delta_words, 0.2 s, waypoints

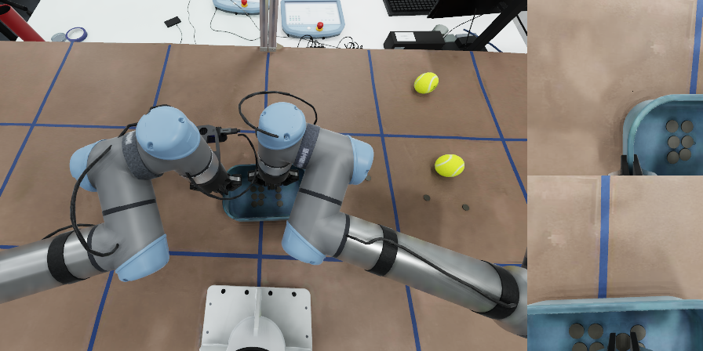R 25 608 202, 1 100 0, 100 -1 1, 18. L -108 579 177, 11 99 1, 99 -11 4, 7. Camera 647, 0 93 36, 100 0 0

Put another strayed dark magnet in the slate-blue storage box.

R left 1 down 15 near 2 tipaway 0 open 18 L right 0 close 7
